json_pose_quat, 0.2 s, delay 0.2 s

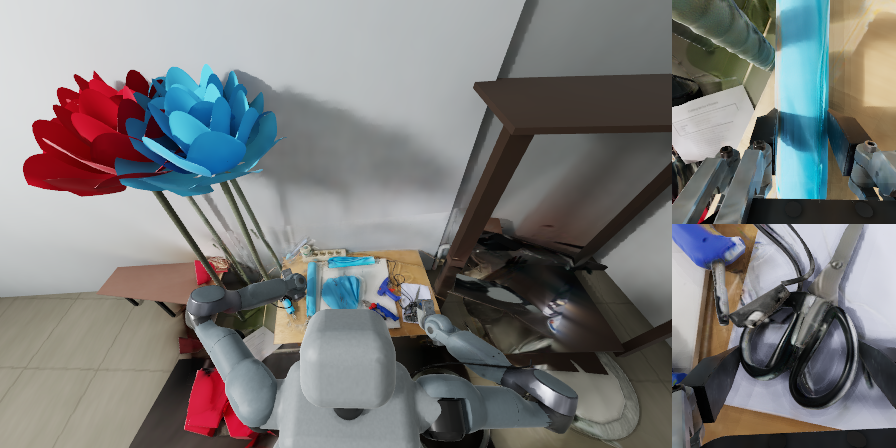R 459 -314 8, 57 7 -82, 13 -99 0, 84. L 521 314 24, 27 34 -90, 49 -86 -18, 34. Camera -125 0 1259, 68 4 -73, 3 -100 -3
{"right": {"position": [0.459, -0.314, 0.008], "rotation": [0.018, -0.952, -0.062, -0.299], "gripper": 0.084}, "left": {"position": [0.521, 0.314, 0.024], "rotation": [0.136, -0.948, -0.231, -0.173], "gripper": 0.034}}

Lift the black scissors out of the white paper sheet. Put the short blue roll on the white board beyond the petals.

{"right": {"position": [0.438, -0.323, 0.029], "rotation": [0.018, -0.953, -0.063, -0.295], "gripper": 0.044}, "left": {"position": [0.533, 0.298, 0.078], "rotation": [0.129, -0.953, -0.206, -0.181], "gripper": 0.000}}
